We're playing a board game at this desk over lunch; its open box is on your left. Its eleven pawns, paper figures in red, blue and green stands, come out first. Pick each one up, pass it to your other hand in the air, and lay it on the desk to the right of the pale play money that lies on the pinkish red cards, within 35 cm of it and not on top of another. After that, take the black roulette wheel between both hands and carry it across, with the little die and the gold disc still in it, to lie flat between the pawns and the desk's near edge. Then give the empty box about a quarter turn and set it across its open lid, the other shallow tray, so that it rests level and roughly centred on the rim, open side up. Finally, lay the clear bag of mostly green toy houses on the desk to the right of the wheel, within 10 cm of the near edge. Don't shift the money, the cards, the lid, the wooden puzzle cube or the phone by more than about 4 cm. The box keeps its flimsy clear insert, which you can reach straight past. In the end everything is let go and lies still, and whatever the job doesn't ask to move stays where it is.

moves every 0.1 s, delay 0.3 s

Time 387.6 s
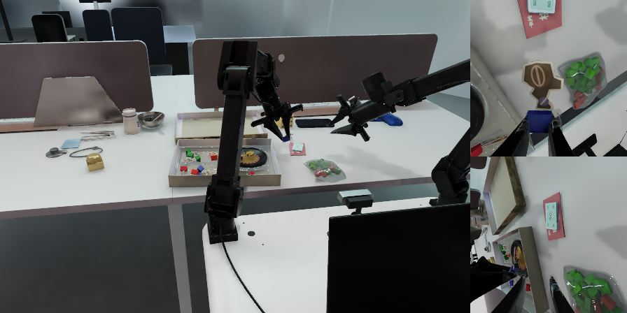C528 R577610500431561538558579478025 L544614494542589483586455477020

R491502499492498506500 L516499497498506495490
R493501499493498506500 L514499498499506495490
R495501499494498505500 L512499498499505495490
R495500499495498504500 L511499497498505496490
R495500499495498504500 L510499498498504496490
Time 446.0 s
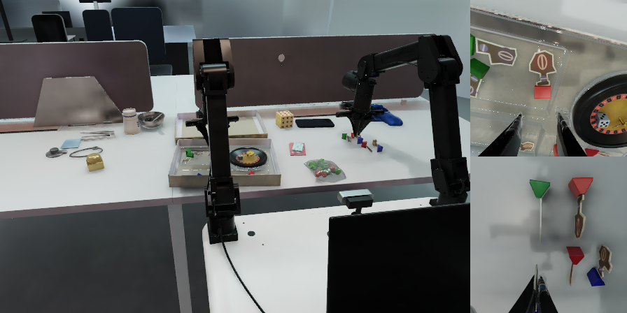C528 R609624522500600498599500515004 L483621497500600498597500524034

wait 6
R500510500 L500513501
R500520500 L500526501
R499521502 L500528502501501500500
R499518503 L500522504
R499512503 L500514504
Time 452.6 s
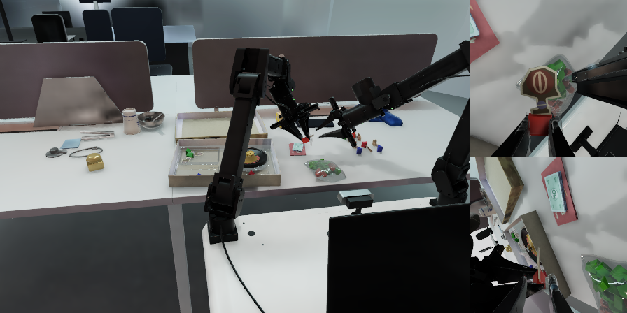C528 R570613500421557523546580462024 L557614493549583472574444464020

R491506503
R482513505499501501500
R482514507
R487509507
R492504507
R496503504
R499502503501501500477
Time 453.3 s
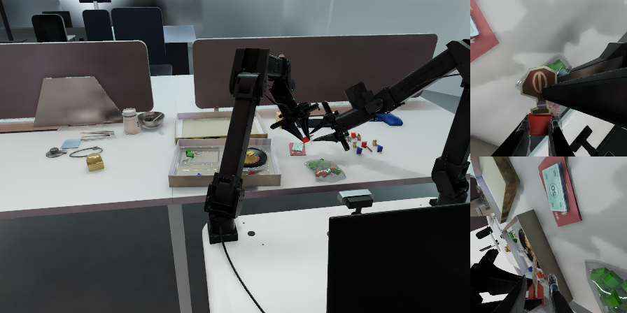C528 R564617501420556522545580461024 L557614493549583472574444464020

R500502503501501500477
R500502502500501499489
R500501502
R500502502
R500502502
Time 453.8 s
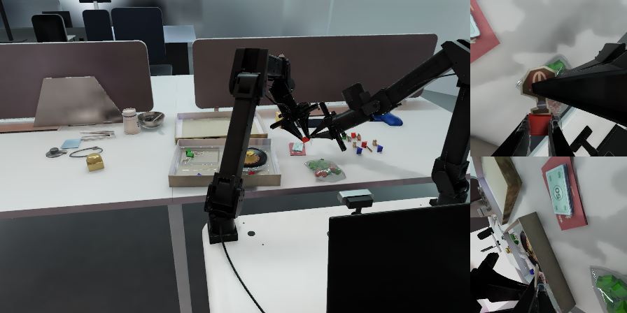C528 R563618502420555522545581462002 L557614494549583473574444464020

R501501502 L500500500500500499515
L501499500500500499515
L494489503500500499511
L486479507
R504501503500497496499 L473483507501499503500
R508500507500494492499 L463493505501499506500
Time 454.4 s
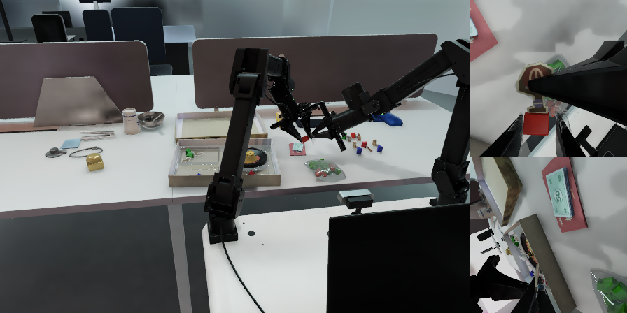C528 R563618502420556524545581461002 L557613494550582473573443463034

R510501507500493490499 L463499504502499507500
R513502507500492489499 L462501503503499507500
R515503509499491489499 L460503503503499507500
R515502509499492490499 L462503503503499507500
R515503508499491490499 L462504503503500507500
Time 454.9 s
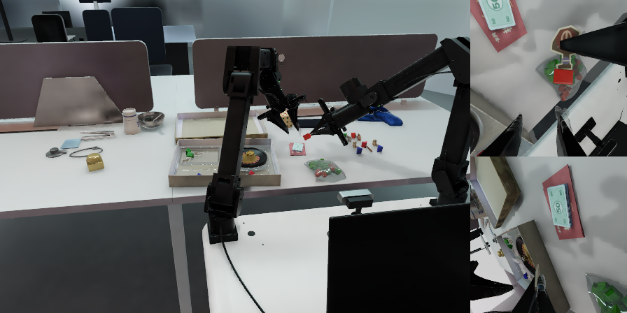C528 R566617507426564519556575465002 L544608496546585476577448463034

R515503508499491489499 L460504502503500508500
R515502508500491490499 L461504502503499508500
R515502509500491489499 L461504502503499507500
R517503511500492488499 L460505502503499507500
R517503510499493489499 L462505503503500507500
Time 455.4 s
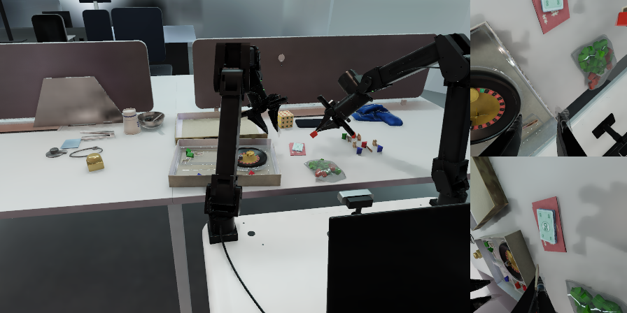C528 R572617514435575512570565472002 L527609497538590480582457463034

R517504509499492488499 L462505503503500508500
R517503510499492488499 L461506503503500508500
R516503509499492489499 L462506502503499507500
R517503509499492489499 L461506502503499507500
R518504510499492488499 L459506503503499508500
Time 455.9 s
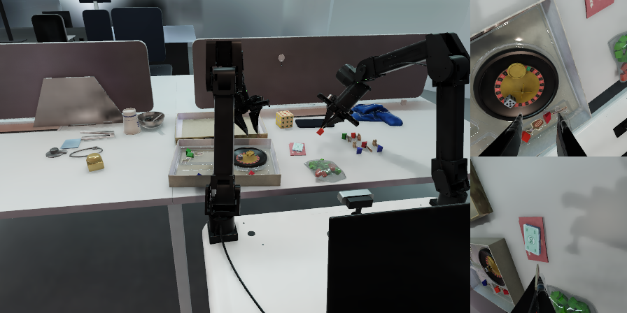C528 R578617521448585506583552481002 L510611498530594484586466462034

R517503509499493489499 L462506503503499507500
R518504508499493489499 L461506502503500507500
R518504509499492488499 L460506502503500508500
R517504509499492489499 L462506502503500508500
R517505509499492489499 L461507502503499508500
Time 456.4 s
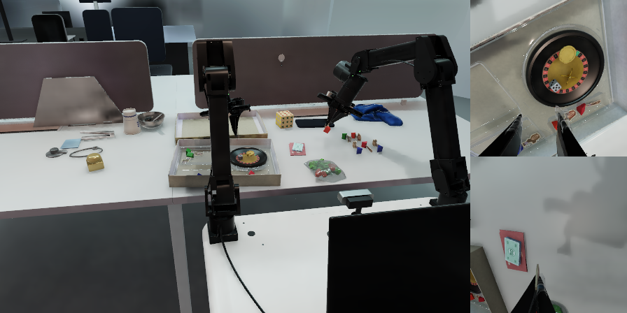C528 R585617528462592502592538491002 L494613499523597489589475462034

R518505510498492488499 L460507502503499508500
R517506509498493489499 L462507502502499507500
R516507506498493489499 L465508501502499507500
R514507504498494490499 L469509501502500507500
R512506503499494491499 L473509501501500506500
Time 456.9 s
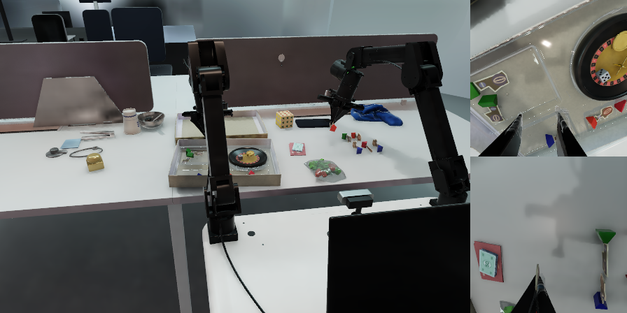C528 R591619536478598499598522501002 L477616500513599494592485463034

R510505502499495492499 L477507501501499505500
R506503499499497495499 L485506500500499504500
R505504498498497495499 L487506500500499504500
R504505497498496495499 L487507500500499504500
R504506497498496494499 L486507500500499504500
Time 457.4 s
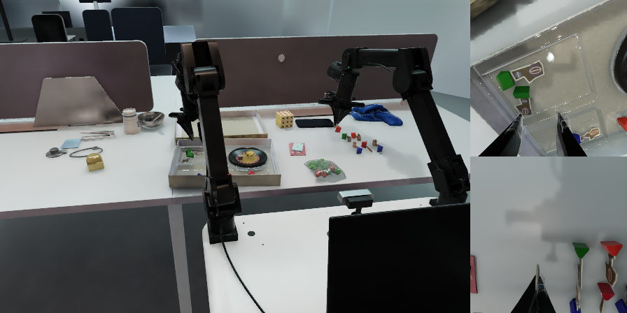C528 R595621539490599499599510508002 L468618500507600497593492463034

R503504497498496495499 L487507500500499504500
R503503498499497495499 L488508500500499504500
R504504497499497495499 L488508499500499504500
R504504497499497495499 L488507499500499504500
R503502497498498497499 L490505499500499503500
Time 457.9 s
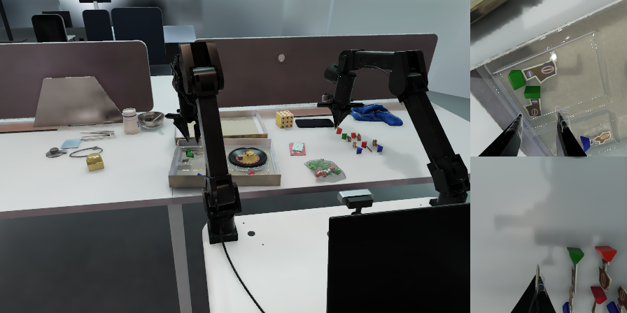C528 R596623540496600498599504513002 L465620501504600499593496464034

R502501496498499498499 L493503500
R502500496 L494502499
R502500496 L495501499
R502500496 L495501499
R501500497 L495501499
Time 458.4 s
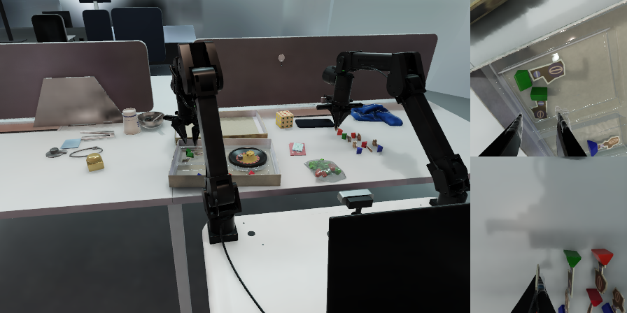C528 R597624540500600498599500515002 L463621501502600499593498464034

R501500498 L496501499
L497501500
hold
hold
hold
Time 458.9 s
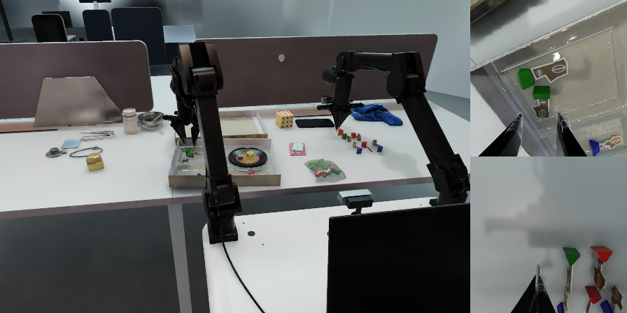C528 R597624539501600497599500515002 L462621501501600499593499464034

hold
R500510500 L499513500
R500520500 L499526500500501501500
R499520501 L499529499
R499515503 L499524501501502500500
R499508504 L499514501
R499504504 L500510501
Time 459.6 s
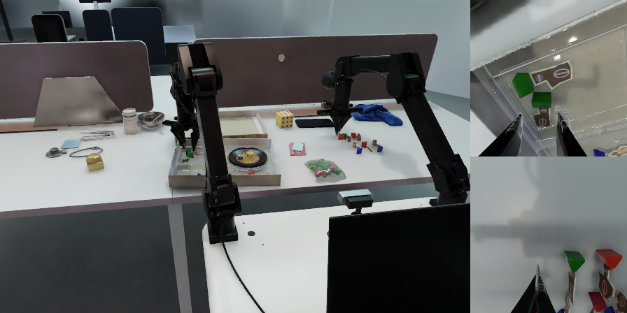C528 R597631538502600495599499515002 L462629500500600498593499464034

R499501503 L501505501
R500501502 L501504500
R500501502501500500523 L501502499500500500475
R500501502501500500523 L501501499499500500475
R500500502501500500516 L501501499500500500486
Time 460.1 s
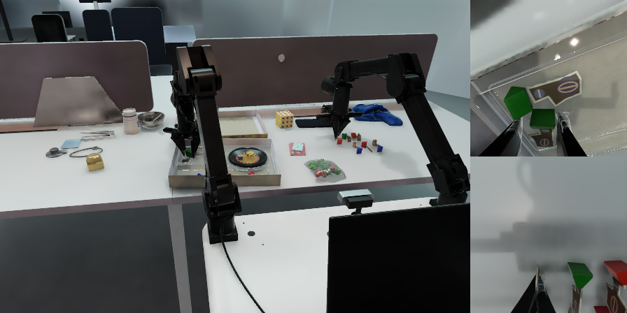C528 R597633539501600496599499515002 L461633500500600499593500463034

L501500499500500500490
L501500499500500500490
L501500499500500500490
hold
R500486500 L501486499
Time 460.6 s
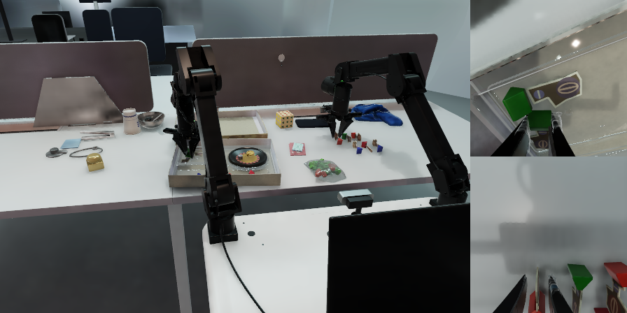C528 R597633539501600497599499515023 L461633500500600499593500463020

R500472500 L501472499
R496466492502502505500 L513463499498500497490
R492470483503505510500 L526462498497501494490
R487476479503507513500 L537473496496501492490
R483482481504507513500 L540482495497500492490
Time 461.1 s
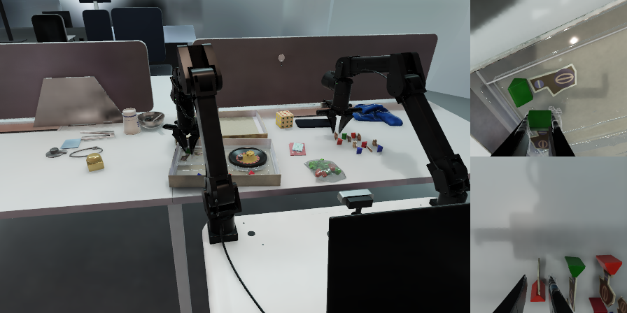C528 R597626539500600498599500515023 L462626501500600499593499463020

R485488484504505510500 L533489496498500494490
R485489484504505510500 L532490497498500495490
R484489482504506511500 L535491497498500494490
R485490484504506511500 L533492498498500494490
R484491483504506511500 L534492498498499494490
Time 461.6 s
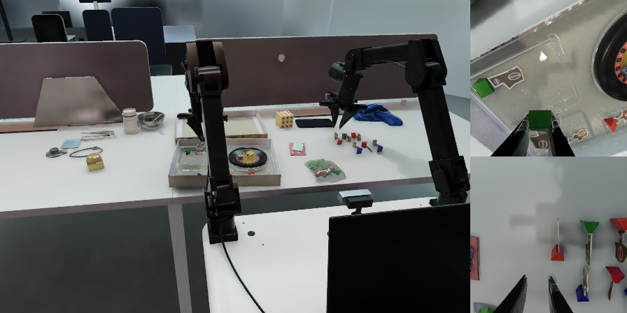C528 R593619529485599504599514507023 L478618499510599493591489460020

R483491482504506512500 L536493498498499494490
R484491483504505511500 L534494498498500495490
R483491484504505511500 L534494498499500494490
R484492482504506511500 L535494498498499494490
R484492483503506511500 L533494498498499494490
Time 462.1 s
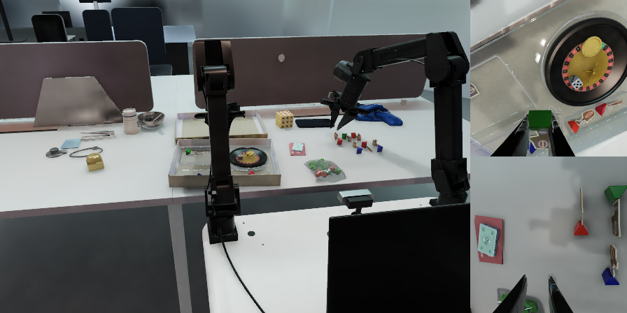C528 R587616519472595511596528501023 L494616498518598489589479460020

R483492483504506511500 L534495497498499494490
R483493482504506512500 L536497497497500494490
R484493484504505511500 L534498498498500494490
R484492485504505511500 L535499498497500494490
R483492482504506511500 L536499498497499494490
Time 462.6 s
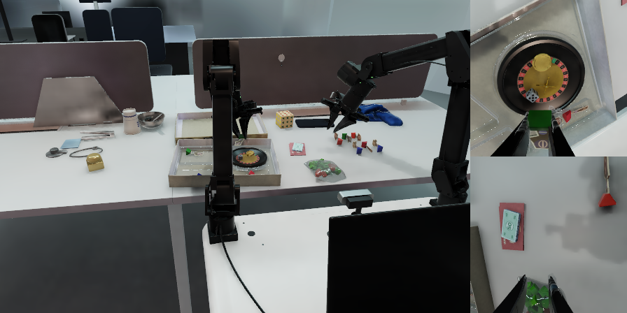C528 R582614509460590519591541495023 L510614497526596486587471460020

R484493484503506510500 L534499498497500494490
R484493485504506511500 L535498499498500494490
R484494484505506511500 L537499500498499494490
R485494485504506510500 L535499499498500494490
R484493486504506511500 L535499499498500494490
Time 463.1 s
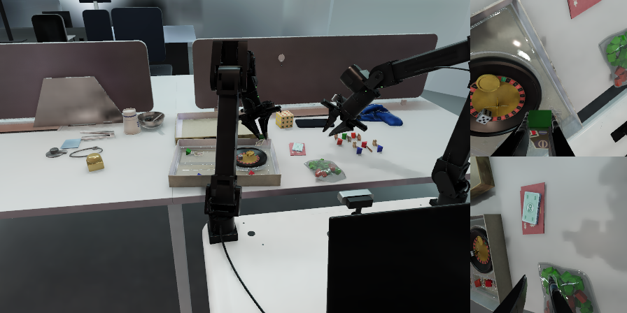C528 R576612499450582527584554491023 L525614495533593481584463460020

R483494485504507511500 L537499499497499493490
R484494486504506511500 L535499499497500494490
R485494489504506510500 L531499499497500494490
R486495491504506510500 L527499500498500494490
R487495492504505509500 L525499500498499494490
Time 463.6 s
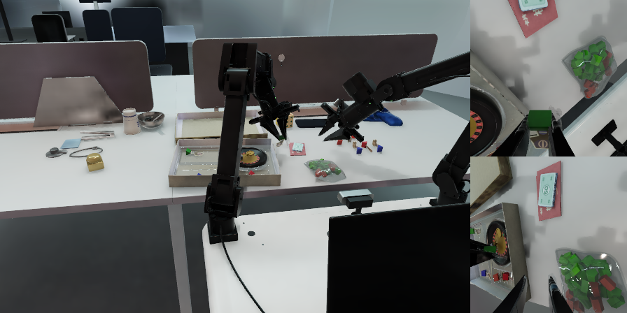C528 R569612490441573535575566488023 L542614494540589477580454461020

R489495495503505508500 L521499500499499495490
R490495498503505508500 L517498500499500496490
R491496500503504507500 L515498501499500496490
R492497500503503506500 L513499500498500496490
R492497501502503506500 L511499500499500497490
